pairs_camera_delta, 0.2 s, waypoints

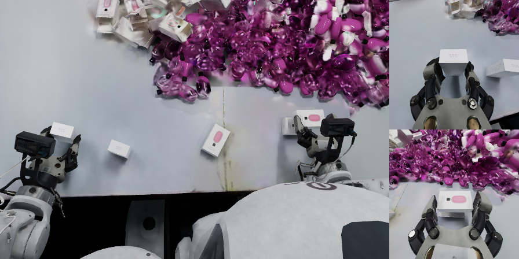R 317 -33 837, -9 -86 49, 99 -2 14, 86. L -314 17 749, 13 -79 60, 96 24 11, 51. Camera 852, 14 -15 -98

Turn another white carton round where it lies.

R: position x=-5 y=-4 z=+0 rotation rx=+3.4 ry=+0.0 rz=+1.1 grip=-3 | L: position x=+0 y=+1 z=+3 rotation rx=+2.5 ry=+1.4 rz=+3.2 grip=-2
